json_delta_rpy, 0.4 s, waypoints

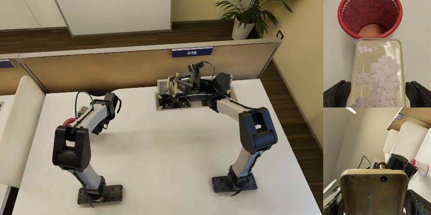R 384 -69 321, 15 98 13, 34 7 -94, 52. L 315 362 112, 15 66 -73, 97 -26 -3, 54. Camera -153 32 969, 53 -3 -84, -8 -100 -1

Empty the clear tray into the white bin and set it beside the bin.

{"right": {"position": {"x": -0.4, "y": -0.1, "z": 0.8}, "rotation": {"roll": 0.1, "pitch": 0.0, "yaw": 0.2}, "grip": 0.13}, "left": {"position": {"x": 8.5, "y": 24.9, "z": 17.2}, "rotation": {"roll": 4.6, "pitch": -2.2, "yaw": 9.1}, "grip": 0.60}}
